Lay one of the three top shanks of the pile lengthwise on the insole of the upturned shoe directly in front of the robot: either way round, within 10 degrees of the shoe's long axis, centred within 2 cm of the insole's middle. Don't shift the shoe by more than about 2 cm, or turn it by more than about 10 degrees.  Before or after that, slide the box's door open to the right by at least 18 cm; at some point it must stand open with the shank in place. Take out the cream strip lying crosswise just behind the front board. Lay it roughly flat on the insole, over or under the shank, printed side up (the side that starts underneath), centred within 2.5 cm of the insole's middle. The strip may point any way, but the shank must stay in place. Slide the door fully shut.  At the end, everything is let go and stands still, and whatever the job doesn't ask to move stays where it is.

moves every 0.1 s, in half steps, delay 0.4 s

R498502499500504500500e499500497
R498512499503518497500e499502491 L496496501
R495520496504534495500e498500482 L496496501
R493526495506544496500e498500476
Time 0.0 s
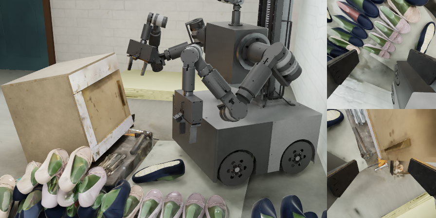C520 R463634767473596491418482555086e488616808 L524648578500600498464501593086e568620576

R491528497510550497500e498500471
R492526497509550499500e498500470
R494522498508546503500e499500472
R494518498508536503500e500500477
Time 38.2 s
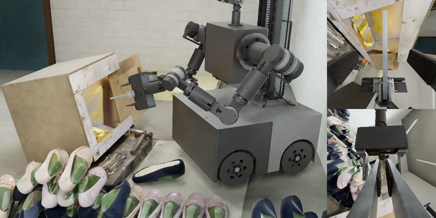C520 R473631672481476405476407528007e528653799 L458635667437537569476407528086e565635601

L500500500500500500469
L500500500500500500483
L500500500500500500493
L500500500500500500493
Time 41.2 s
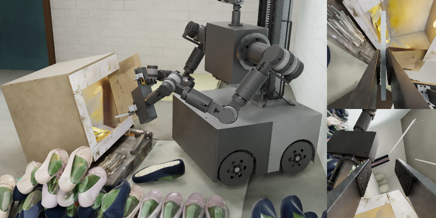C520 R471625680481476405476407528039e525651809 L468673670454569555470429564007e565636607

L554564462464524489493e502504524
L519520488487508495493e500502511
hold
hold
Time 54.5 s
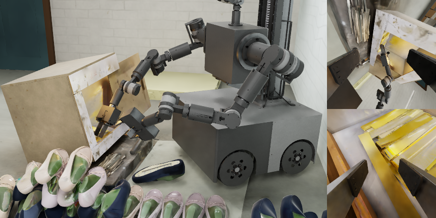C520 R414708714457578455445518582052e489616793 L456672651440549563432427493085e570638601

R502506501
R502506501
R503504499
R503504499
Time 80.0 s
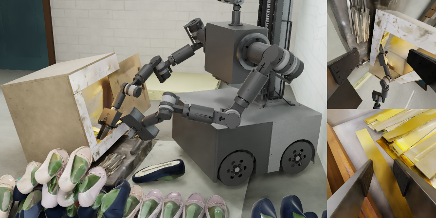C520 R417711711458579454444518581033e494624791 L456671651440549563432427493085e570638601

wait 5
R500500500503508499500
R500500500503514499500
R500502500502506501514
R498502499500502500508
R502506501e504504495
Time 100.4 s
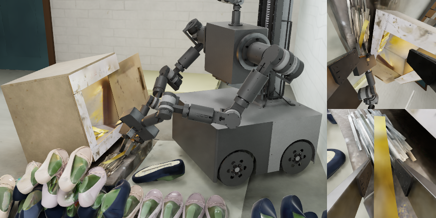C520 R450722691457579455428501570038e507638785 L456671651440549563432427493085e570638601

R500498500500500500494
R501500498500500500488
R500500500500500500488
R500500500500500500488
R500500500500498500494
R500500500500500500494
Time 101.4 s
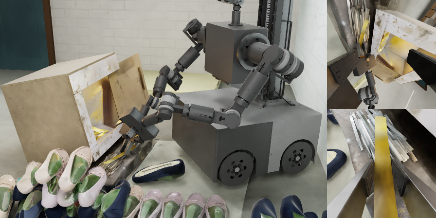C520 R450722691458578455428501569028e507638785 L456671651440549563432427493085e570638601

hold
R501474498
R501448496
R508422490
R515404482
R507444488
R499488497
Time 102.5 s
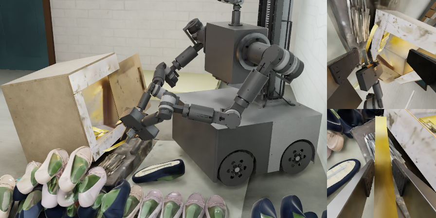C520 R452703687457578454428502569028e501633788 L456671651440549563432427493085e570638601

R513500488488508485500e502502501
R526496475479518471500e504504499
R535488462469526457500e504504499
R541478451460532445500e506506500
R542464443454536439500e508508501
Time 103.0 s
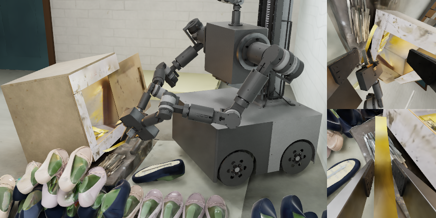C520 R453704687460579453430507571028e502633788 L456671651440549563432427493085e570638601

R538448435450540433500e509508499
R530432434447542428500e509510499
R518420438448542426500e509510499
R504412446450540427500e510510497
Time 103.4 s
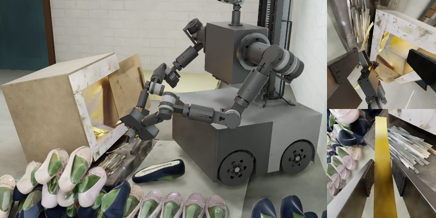C520 R462699676478575437460552576028e503635788 L456671651440549563432427493085e570638601

R492410457452536434500e509510499
R484418469458532440500e509508499
R478432479467528450500e507506498
R479448486476520461500e505506498
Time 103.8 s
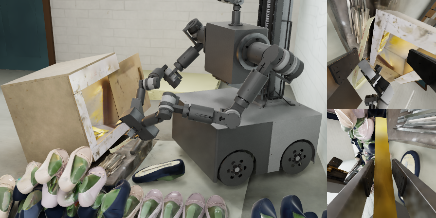C520 R466682663491553416522584550028e505637788 L456671651440549563432427493085e570638601

R488470493484510479500e503504499
R496490499494504494500e502502501
hold
hold
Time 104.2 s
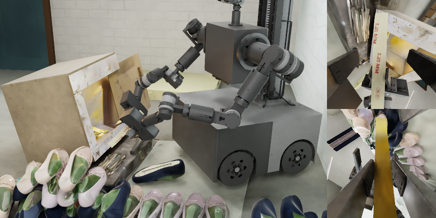C520 R462666658489533406561577519028e506638788 L456671651440549563432427493085e570638601

hold
hold
L497502501500500500494
L496502501500500500494
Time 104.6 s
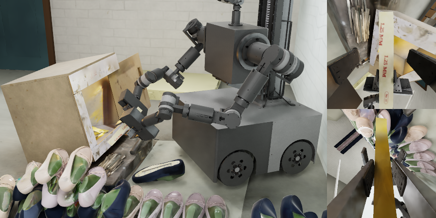C520 R461665657488530405564575516028e507639788 L456671651440549563432427493085e569638601

L495500502500500500488
L495500502500500500488
L496500501500500500488
L496500501500500500488e497492486
L495502502500500500488e497492484
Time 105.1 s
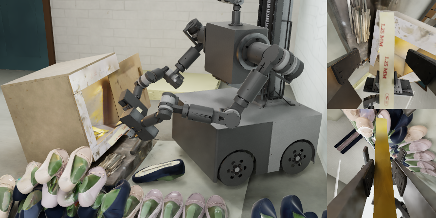C520 R461665657488530405564575516028e507639788 L456672651440550563432427493073e569638601

L496502501500500500488
L496500501499500502488
L496500501500500500488
L496502501500500500493
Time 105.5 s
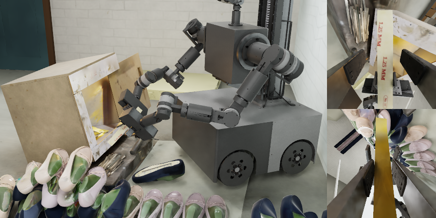C520 R461665657488530405564575516028e507639788 L455672651440550563432427493055e568637600

L495500502
L495502502
L496500501e495492490
L497500501e497492486
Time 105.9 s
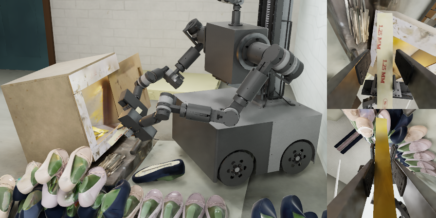C520 R461665657488530405564575516028e507639788 L454673651440550563432427493040e567636599

L498500499500500500494
L500500500500500500494
L500500500500500500488
L500500500500500500488
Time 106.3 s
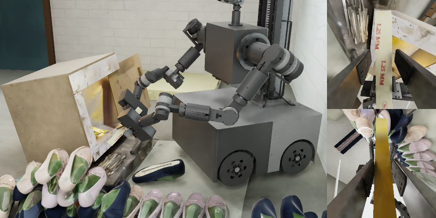C520 R461665657488530405564575516028e507639788 L453673652440549563433426493040e566635599

L500500500502500501488
L500500500500500500494
L500500500500500500494
L500500500500500500494
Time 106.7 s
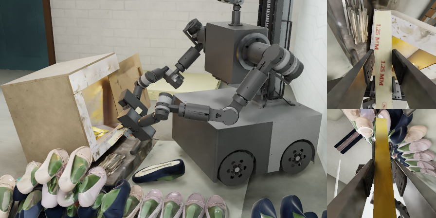C520 R461665657488530405564575516028e507639788 L453673652440549563432427493028e566634598

L500500500500500500504
hold
hold
R500500500500500500522
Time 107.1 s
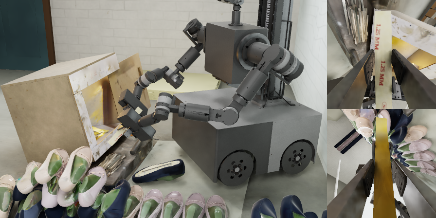C520 R461665657488530405564575516028e507639788 L453673652440549563432427493028e566634598

R500500500500500500522
R500500500500500500506
hold
hold
hold
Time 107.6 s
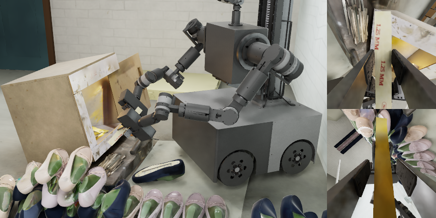C520 R461665657488530405564575516050e507639788 L453673652440549563432427493028e566634598

R496498511
R493498521
R492500523
R493500519
R494500517
R495500513
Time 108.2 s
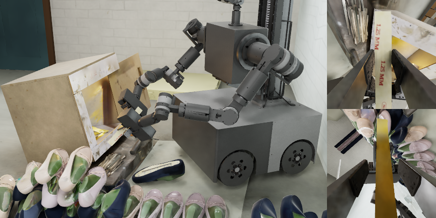C520 R460665660488530405564575516050e506639789 L453673652440549563432427493028e566634598

R493472519
R492442527
R494464517
R496492505
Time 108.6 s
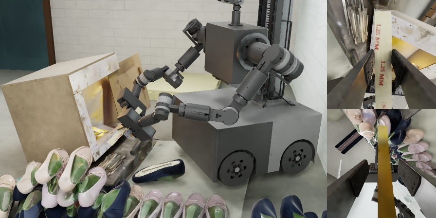C520 R459665663488530405564575516050e506639793 L453673652440549563432427493028e566634598

hold
hold
L508516507494506500500e499500504
L530554528475520499500e495500515
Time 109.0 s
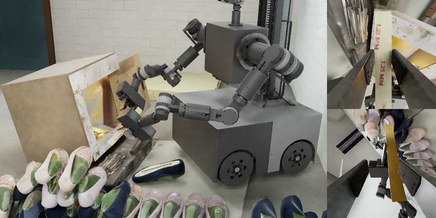C520 R458657667488530405564575515050e504637797 L453673652440549563432427493028e566634599

L560598547453538500500e490500528
L584630549438556501500e486500538
L600638536429568502500e484496545
L600626517427576501500e482496549
L591608495430576500500e482492549
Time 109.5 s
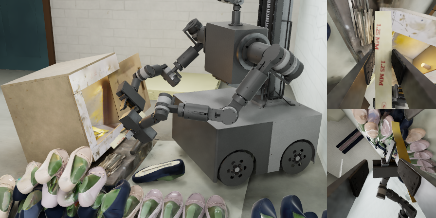C520 R458657667488530405564575516050e504637797 L459684657450561561434427518028e565634602

L571576481440566502500e489496543
L547548475453552502500e495498532
L525526484472532501500e495496519
L508508495492510499500e497498508
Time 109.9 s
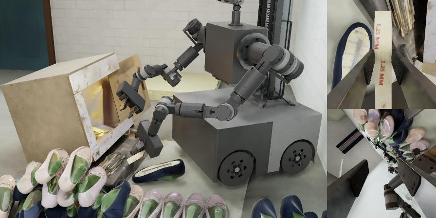C520 R458657667488530405564575516050e504637797 L481713661478590539465456583028e562634611

hold
hold
hold
hold
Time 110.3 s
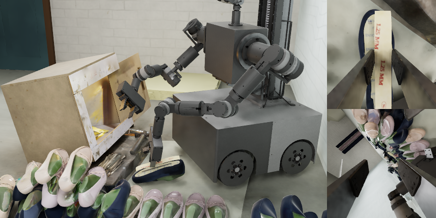C520 R458657667488530405564575516050e504637797 L488719657486596522489476596028e560633616

L499502497
L499504497
L498504499
L498502499
L498502499
L496504499
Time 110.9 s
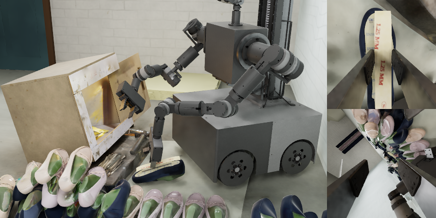C520 R458657667488530405564575516050e504637797 L488720657486596522489476596028e560633616

L496504499e493492491
L498504499e495494490
L499504497
L499504497
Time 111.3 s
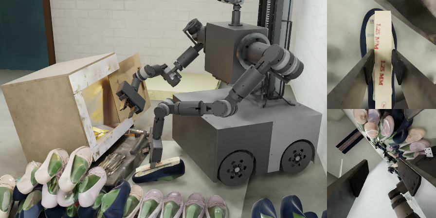C520 R458657667488530405564575516050e504637797 L487721657486597522489476597028e560632616

L500504500499498502500
L500504500
L500504500
L500504500
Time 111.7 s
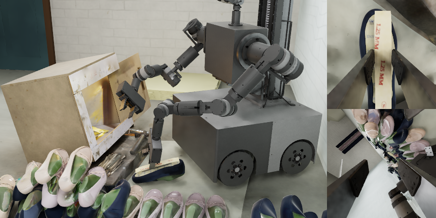C520 R458657667488530405564575516050e504637797 L487721656486596522489476596028e559631616

L500504500
L500504500
L500504500
hold
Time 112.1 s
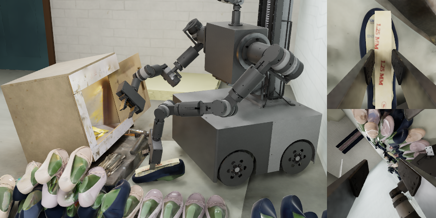C520 R458657667488530405564575516050e504637797 L487722657485596522488476596028e559632616

hold
hold
L501498498
L503496499
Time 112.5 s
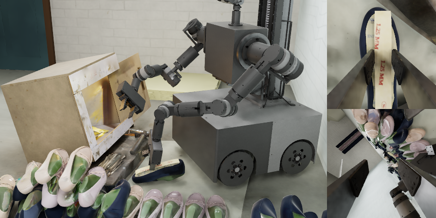C520 R458657667488530405564575516050e504637797 L487723657485596522488476596028e559632616

hold
hold
L500498500500500500514
L500496500500500500514
L500494500
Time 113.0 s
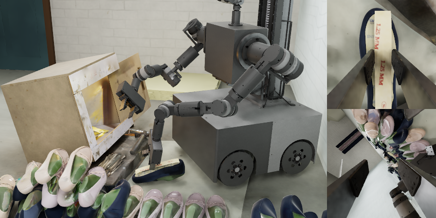C520 R458657667488530405564575516050e504637797 L487722657485596522488476596028e559632616

L500494500
L501460498500500500509
L501424496500500500509
L502420494
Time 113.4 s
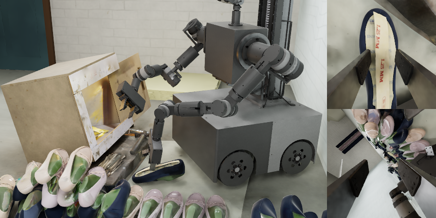C520 R458657667488530405564575516050e504637797 L487722657485596522488476596041e560632615

L504426495
L504426495
L501422496
L501454498
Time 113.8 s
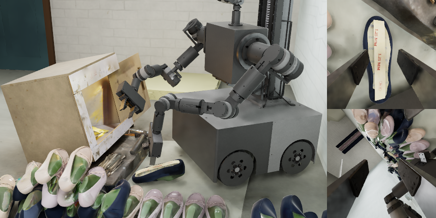C520 R458657667488530405564575516050e504637797 L487709656485596522488476596049e560632612

L500490500
hold
hold
hold
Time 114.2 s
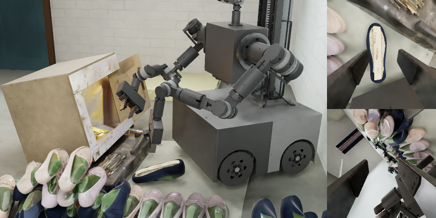C520 R458657667488530405564575516050e504637797 L487695656484596522489476596049e559630609

hold
R500502506e503502503
R502504524501498498500e509508516
R503508552503498499500e516516533
R501512579506498500500e527520550
R503516605508496501500e535524562
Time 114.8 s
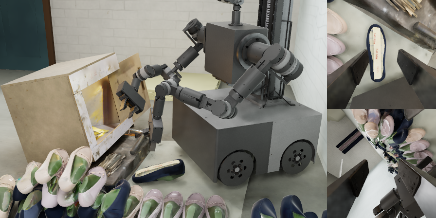C520 R458658667488530405564575516050e505638798 L488695655484596522489476597049e558629608

R503516628511496504500e544524573
R506516649514496507500e551520582
R509518669517498511500e560514587
R515518682522498514500e566508589
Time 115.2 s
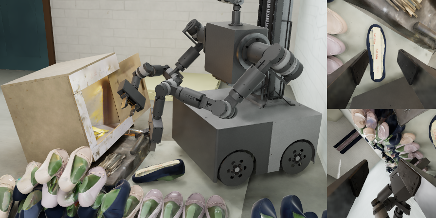C520 R459660683490534406563575520050e510642808 L488695655484596522489476596049e558629608

R522516693527496518500e566498588
R528512695532494518500e566490583
R535510691536494517500e561482577
R539504680538496518500e562478571
